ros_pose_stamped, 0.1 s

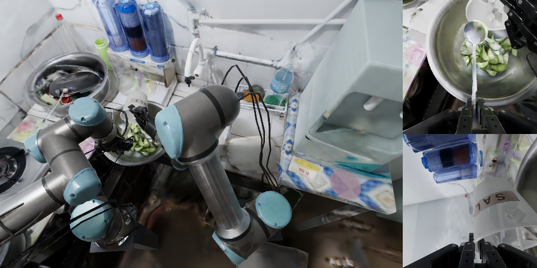R 423 204 226, 70 71 6, -7 15 -99, 9. L 246 240 194, 12 6 -99, 4 -100 -5, 12. Camera -131 -43 930, 51 -4 -86, -6 -100 1
right_pose: {position: {x: 0.4227, y: 0.2044, z: 0.2258}, orientation: {x: -0.612, y: 0.311, z: -0.222, w: 0.692}}
right_gripper: {position: 0.0092}
left_pose: {position: {x: 0.2463, y: 0.2400, z: 0.1945}, orientation: {x: -0.997, y: -0.020, z: -0.062, w: 0.028}}
left_gripper: {position: 0.0123}

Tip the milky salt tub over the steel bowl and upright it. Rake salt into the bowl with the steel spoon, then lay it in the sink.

right_pose: {position: {x: 0.4224, y: 0.2043, z: 0.2256}, orientation: {x: -0.612, y: 0.310, z: -0.222, w: 0.693}}
right_gripper: {position: 0.0000}
left_pose: {position: {x: 0.2413, y: 0.2369, z: 0.1812}, orientation: {x: -0.991, y: -0.049, z: -0.122, w: 0.025}}
left_gripper: {position: 0.0000}
